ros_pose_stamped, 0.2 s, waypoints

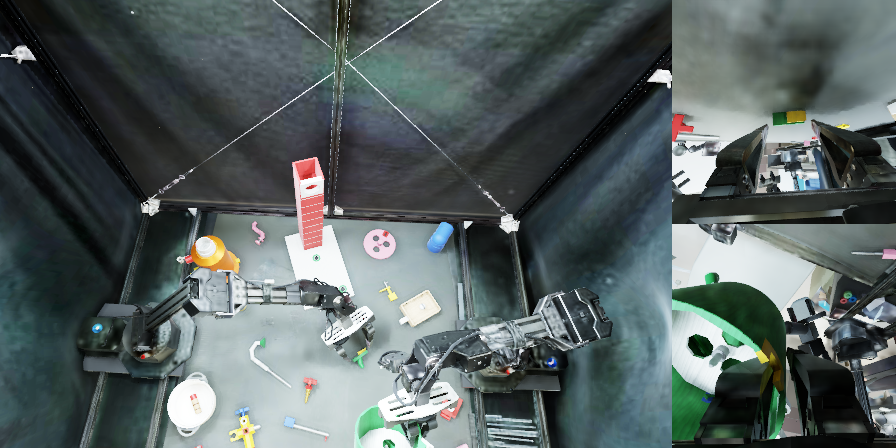R -220 -181 322, -60 -3 -80, 28 -94 -18, 3. L -10 -96 29, -45 -35 -82, 59 -81 2, 62. Camera -207 7 1226, 44 -2 -90, 4 -100 4
right_pose: {position: {x: -0.2195, y: -0.1807, z: 0.3225}, orientation: {x: -0.935, y: -0.164, z: 0.313, w: 0.041}}
right_gripper: {position: 0.0035}
left_pose: {position: {x: -0.0097, y: -0.0962, z: 0.0295}, orientation: {x: 0.908, y: 0.293, z: -0.280, w: 0.103}}
left_gripper: {position: 0.0620}

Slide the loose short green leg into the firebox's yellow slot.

right_pose: {position: {x: -0.2194, y: -0.1806, z: 0.3223}, orientation: {x: -0.935, y: -0.163, z: 0.313, w: 0.041}}
right_gripper: {position: 0.0000}
left_pose: {position: {x: -0.0166, y: -0.1012, z: 0.0173}, orientation: {x: 0.907, y: 0.295, z: -0.283, w: 0.099}}
left_gripper: {position: 0.0616}
